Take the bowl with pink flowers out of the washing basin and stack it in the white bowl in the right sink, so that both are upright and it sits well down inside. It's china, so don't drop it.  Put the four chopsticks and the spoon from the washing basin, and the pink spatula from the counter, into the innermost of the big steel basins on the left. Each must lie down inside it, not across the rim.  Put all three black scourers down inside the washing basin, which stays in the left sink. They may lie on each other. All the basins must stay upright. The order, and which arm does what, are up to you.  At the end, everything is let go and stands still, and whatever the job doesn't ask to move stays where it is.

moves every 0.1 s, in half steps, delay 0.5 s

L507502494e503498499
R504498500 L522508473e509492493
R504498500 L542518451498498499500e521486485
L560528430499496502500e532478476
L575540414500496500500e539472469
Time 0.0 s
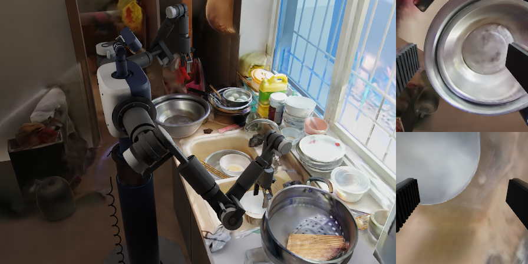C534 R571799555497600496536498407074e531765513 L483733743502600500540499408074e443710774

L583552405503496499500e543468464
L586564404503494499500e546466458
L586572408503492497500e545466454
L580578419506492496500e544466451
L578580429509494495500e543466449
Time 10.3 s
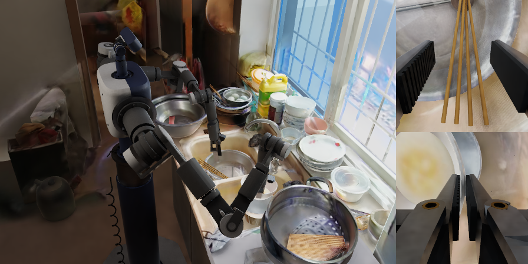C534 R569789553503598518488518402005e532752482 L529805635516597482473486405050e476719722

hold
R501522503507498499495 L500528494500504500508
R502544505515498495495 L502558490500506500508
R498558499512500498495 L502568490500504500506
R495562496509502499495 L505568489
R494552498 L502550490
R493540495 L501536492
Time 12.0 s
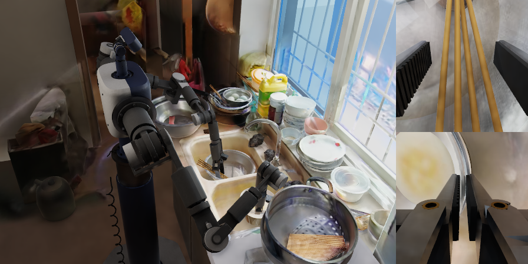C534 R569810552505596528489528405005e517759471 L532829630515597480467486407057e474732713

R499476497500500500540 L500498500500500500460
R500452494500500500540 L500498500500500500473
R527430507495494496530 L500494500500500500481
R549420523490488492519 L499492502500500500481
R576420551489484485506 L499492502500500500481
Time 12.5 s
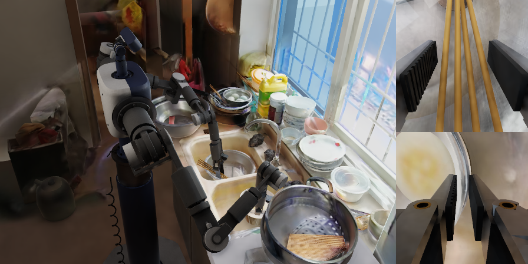C534 R569810552505596528489528405021e518758471 L532829630515597480467486407037e474732713

R593428567488480482500 L499490502
R596434577487478484500 L499492502
R597438580485478483500
R599448580485476483500
R599454580485476483500
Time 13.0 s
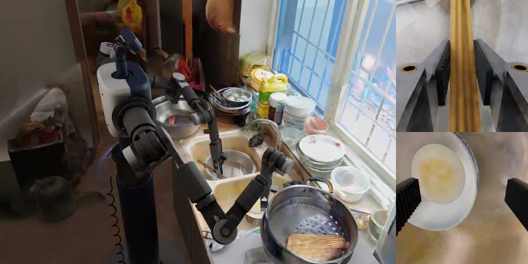C534 R575796554507597522495523403073e528752478 L531828630515597480467486407019e474732713

R590476570487482486500
R578496563490484487500
R548524540494490493500
R526542520
R508530506
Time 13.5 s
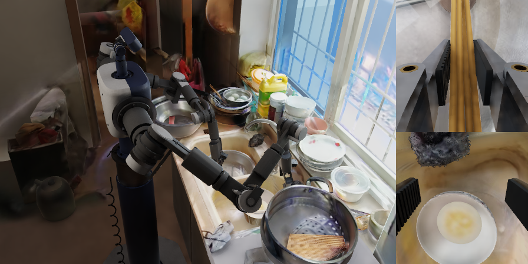C534 R604782573520598509520506402073e546741505 L531827630515597480467486407019e474731714

R497510501
hold
hold
hold
L500482500
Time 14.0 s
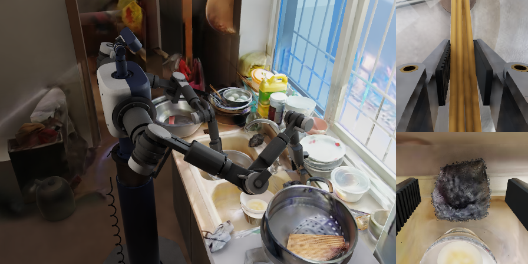C534 R616786581525597507527500404073e549736517 L531827630515597480467486407019e474731714

L500462500
L496428514501506503490
L489400526500512504490
L483386541499516502490
L470380555497520501490
L464382565496522498490
L460386570496524498490
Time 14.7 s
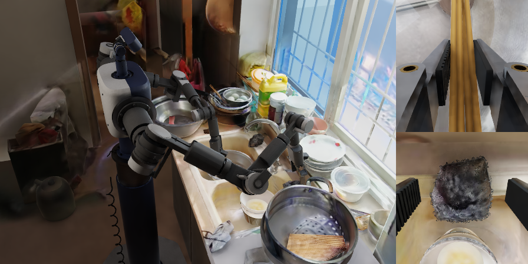C534 R616787581525597507527500404073e549736518 L531822631514597481466486407019e474728716

L454394578493526495490
L449402585489526491490
L445418594484528487490
L440424601482528486490
L437440608482528486490
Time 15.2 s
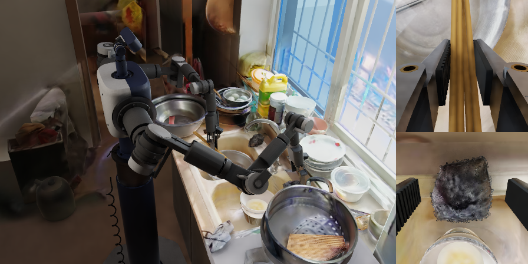C534 R616787582525597507527500404073e549736518 L520790645507597477448484416019e471714736

L434454611479528487490
L428480615477526488490
L427502617479526487490
L423524615482526490490e354566558
L425538612482526492490e363562538
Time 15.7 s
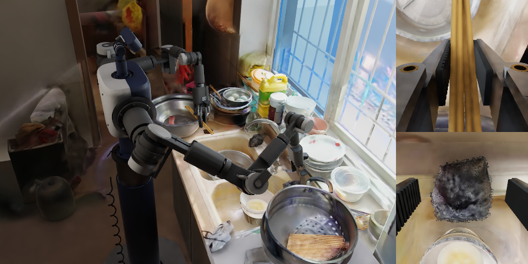C534 R616787582525597507527500404073e549736518 L506770666508592463426481436019e455711761

L432566595487524495490
L437592584494522498490
L454600548499516502490
L470600520502510505490
L483574499501506503490
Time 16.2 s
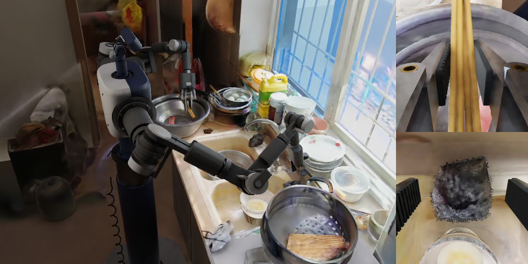C534 R616787582525597507527500404073e549736518 L487768694505583445408483466019e421723782

L492550492e494532489
L495524496e497522492
L496508494
L500500500
hold
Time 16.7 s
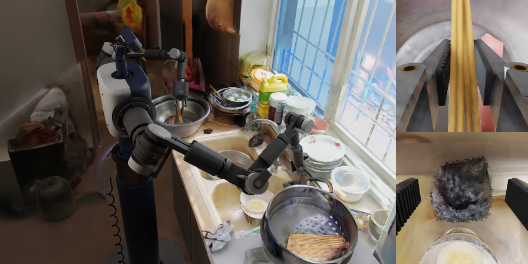C534 R616787582525597507527500404073e549736518 L475791708496581442403483483019e403733784

hold
L500500500500500500532
L500500500500500500532
L500500500500500500528
L500500500500500500510
hold
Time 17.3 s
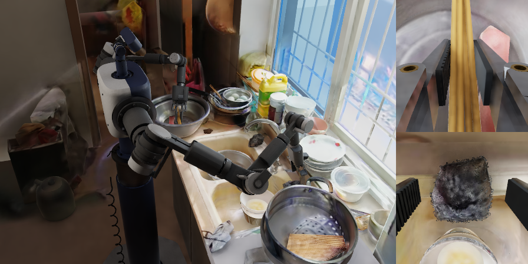C534 R616787582525597507527500404073e549736518 L474795707496581441403482483019e402736783

hold
hold
L502476505
L504452512
L527430498503502497500
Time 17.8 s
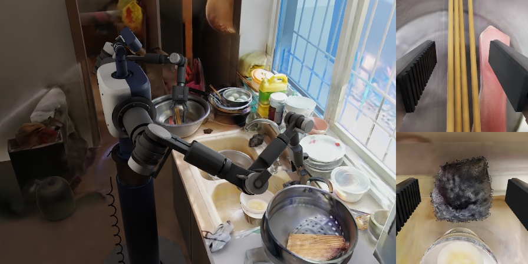C534 R616787582525597507527500404073e549736518 L474795707496581441403482483048e404735783

L546416478507504494500
L569416449510508491500
L581424432511508489500
L588438420512510488500e631472451
L590448414513510490500e635468437
L592466406512512492500
L593484407512512492500
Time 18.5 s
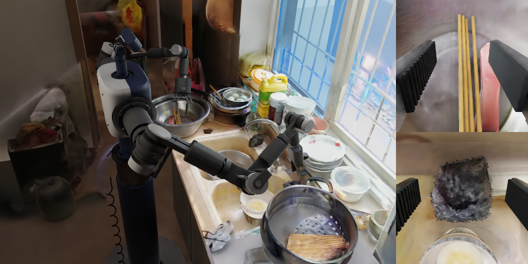C534 R616787582525597507527500404073e549736518 L480780705496583444403484483048e413730782

L591512408512512492500
L587534411513512490500
L578560418513512490500
L573576424511514489500
L569586429510512491500
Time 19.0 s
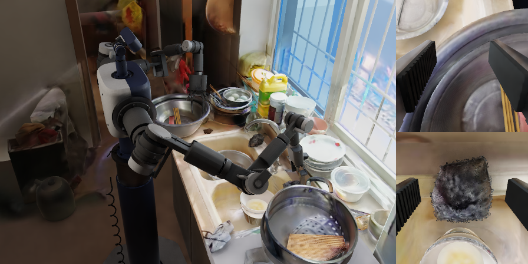C534 R616787582525597507527500404073e549736518 L503767685499589454401494490048e444723769

L564592431510512491500
L560596434511512489500
L557600437510510491500
L548604442509508493500
L543604444507508494500
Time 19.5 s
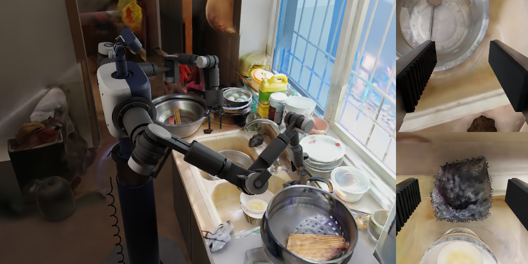C534 R616787582525597507527500404073e549736518 L528783663505593464400505501048e465722745

L524586458505506498500
L507564473
L500534485
L497510497e502496501
hold
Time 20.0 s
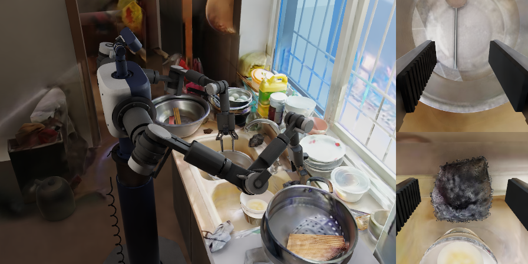C534 R616787582525597507527500404073e549736518 L542805650510595471401513510048e472727727

hold
hold
hold
R506520502 L502520494500500500479
R511538505498502499500 L504538491500500500479
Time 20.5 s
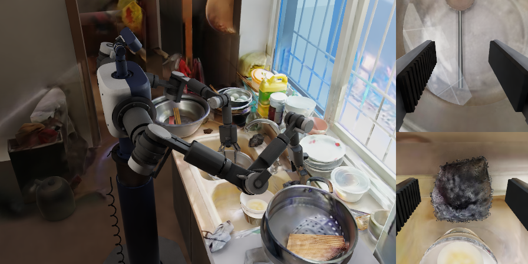C534 R616787582525597507527500404073e549736518 L545817645510596473402514512048e473731718

R512558503 L502558486500500500486
R515568506 L501568481
R510560502 L501558483
R506546502 L499544487
R506532502 L500530489e503500484
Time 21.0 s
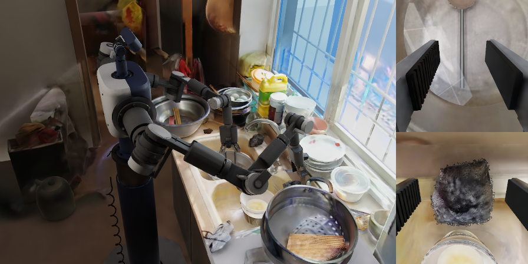C534 R618790582526596506526499403073e548738518 L545820645510596473402514512025e473733717

R504524502 L499522491e503496488
R502512501 L502512501
R497504501
hold
hold
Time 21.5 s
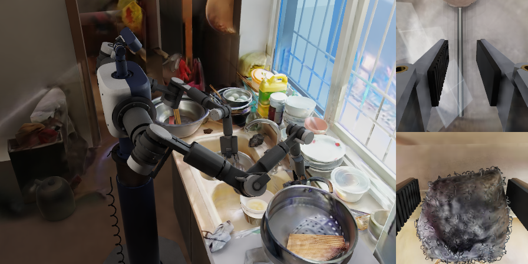C534 R621803583525597506526499403073e547741520 L546833641510596473402514512026e472737710

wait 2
R500500500500502500460 L500500500500500500474
R500498500500502500460 L500502500500500500474
R500496500500500500460 L500500500500500500484
R500496500500500500460 L499500502500500500495
R498496499500500500460 L500500500500500500495
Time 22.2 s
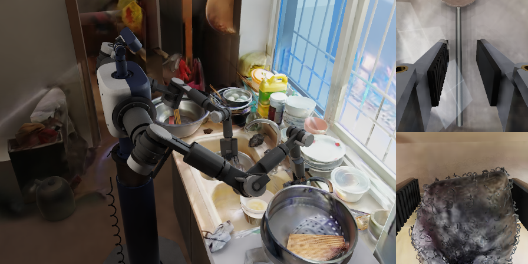C534 R621804583525597506526499403073e546742520 L546834641510596473402514512026e472737709

R498496499500500500460 L500500500500500500495
hold
hold
hold
hold
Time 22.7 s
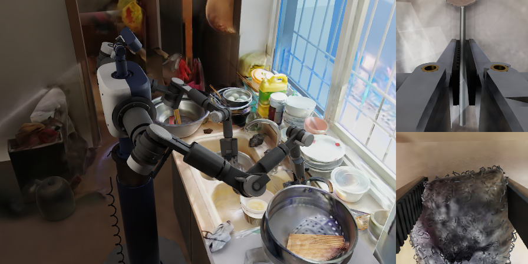C534 R621804583525597505525499403060e546742521 L547834641510596473402514512005e472737709

R500482500 L500482500
R500464500 L498464499
R475448509503502499490 L492430508502500501495
R447442519503502497490 L485404515
R414458529505500493490 L479388535504500502495
R389474538505502493490 L469384552507500503495e506424568
R378492542502502494490 L467384564507500503495e500422572
R378498548504500495490 L466388575507500503495
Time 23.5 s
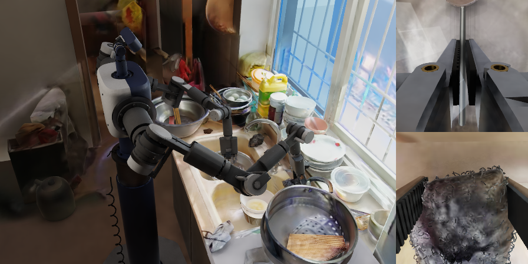C534 R619799583525597505525499403060e547741520 L545830641510596474402513512005e473734712

R376502552504500495490 L463392578507498503495
R380502554504502495490 L463396578507498503495
R377504561503500497490 L460396579505498504495
R378506564503500497490 L460398581505498504495
R384510570 L454410585505496504495
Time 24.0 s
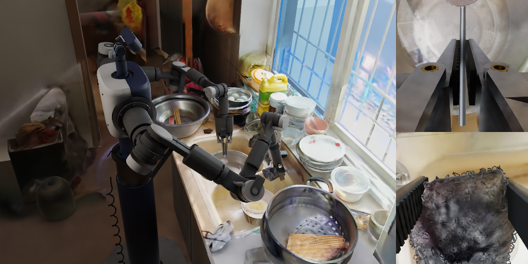C534 R591790593530595509521502402060e543748520 L535799654505598479401508512005e474717728

R383514577503500499490 L446416588502494505495
R405532588499498502490 L435440592495492507495
R426546599494494504490 L424460598491490507495
R444572598494492508490 L415484603490488509495
R462588590494492508490 L416498601490486509495
